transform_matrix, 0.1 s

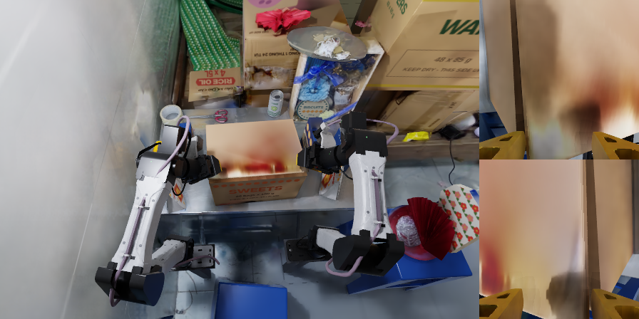R 218 -183 238, 28 49 -82, -4 -85 -53, 41. L 211 113 241, 31 -49 -82, 4 -85 52, 40. Camera -141 39 927, 49 -2 -87, -6 -100 -1
right matrix: 0.958 -0.042 0.284 0.218 -0.184 -0.850 0.494 -0.183 0.220 -0.525 -0.822 0.238; gripper: 0.041
left matrix: 0.951 0.042 0.306 0.211 0.195 -0.851 -0.488 0.113 0.240 0.524 -0.817 0.241; gripper: 0.040

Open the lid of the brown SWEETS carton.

right matrix: 0.951 -0.035 0.306 0.219 -0.192 -0.846 0.498 -0.180 0.241 -0.533 -0.811 0.250; gripper: 0.040
left matrix: 0.950 0.036 0.311 0.213 0.195 -0.845 -0.498 0.109 0.245 0.534 -0.809 0.252
